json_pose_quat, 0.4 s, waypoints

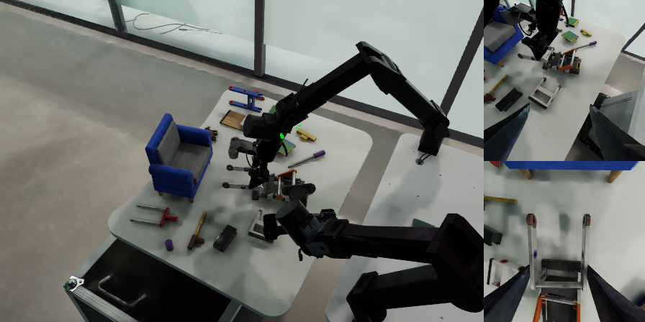R 419 35 49, 26 27 -93, 37 -91 -17, 85. L 237 166 131, 43 -63 -65, -83 -56 0, 93. Camera 58 757 1024, 32 -58 -75, -88 -48 0
{"right": {"position": [0.419, 0.035, 0.049], "rotation": [0.113, -0.966, -0.172, -0.154], "gripper": 0.085}, "left": {"position": [0.237, 0.166, 0.131], "rotation": [0.197, 0.802, -0.423, 0.372], "gripper": 0.093}}

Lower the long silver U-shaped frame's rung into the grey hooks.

{"right": {"position": [0.417, 0.037, 0.043], "rotation": [0.113, -0.966, -0.176, -0.151], "gripper": 0.043}, "left": {"gripper": 0.094}}
